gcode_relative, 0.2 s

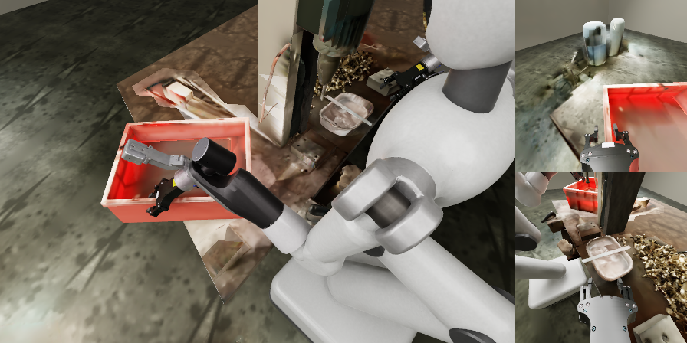R 255 -426 120, 36 74 -57, 91 -42 4, 61. L 448 449 122, 47 56 -68, 76 -65 0, 38. Camera -19 520 788, 42 -42 -81, -70 -71 0

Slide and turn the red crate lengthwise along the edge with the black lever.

T1 G91 G1 X0.0 Y0.0 Z0.0 A0.0 B0.0 C0.0 S61.6
T2 G91 G1 X2.5 Y2.3 Z6.8 A0.3 B-0.1 C-1.9 S38.6
